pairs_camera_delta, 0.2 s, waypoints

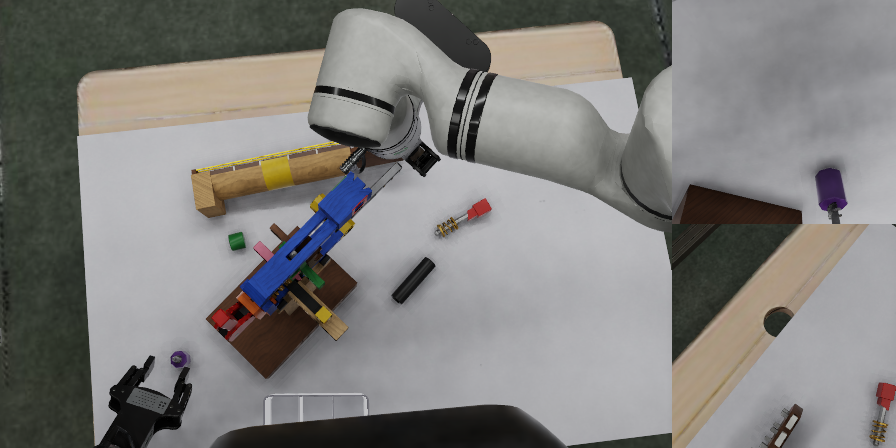R 78 -87 832, 20 1 98, 72 68 -15, 21. L -211 185 925, 21 -52 83, -95 -29 5, 39. Camera 1018, 0 -19 -98

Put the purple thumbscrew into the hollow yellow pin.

R: position x=+1 y=+0 z=+0 rotation rx=+0.5 ry=-0.2 rz=+0.1 grip=+1 | L: position x=+5 y=+8 z=+14 rotation rx=+0.0 ry=-0.5 rz=-5.5 grip=+1
